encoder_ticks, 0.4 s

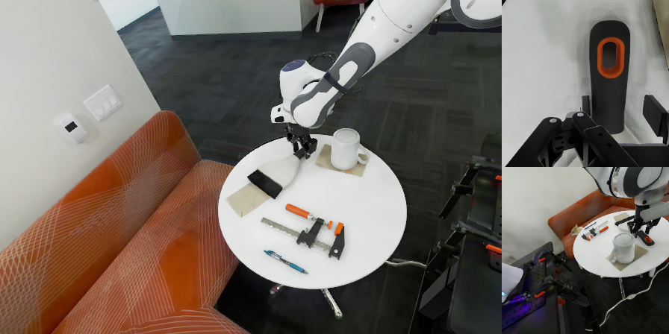R joints -14 63 9 -81 -11 141 -73, 689 -77 27, -2 1 -100, -95 32 3, 56. Camera 354 528 718, 50 -48 -72, -82 -54 -20
1890,2760,2148,1125,1919,3657,1217,56

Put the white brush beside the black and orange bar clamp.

1897,2778,2142,1138,1914,3675,1219,56
